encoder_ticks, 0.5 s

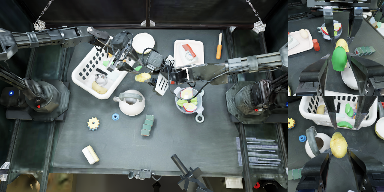R joints -1 -3 26 -35 26 48, 52 -4 182, 26 67 -70, 93 -37 -1, 30. L joints 32 -3 32 -76 48 98, 84 38 203, -37 -80 -47, -92 37 8, 31. Camera -279 -2 925, 32 2 -95, 2 -100 -1
2037,2011,2345,1652,2348,2593,30,2411,2015,2406,1187,2592,3166,31

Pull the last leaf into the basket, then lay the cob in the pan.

2037,2011,2345,1652,2347,2593,0,2422,1985,2400,1272,2587,3089,0
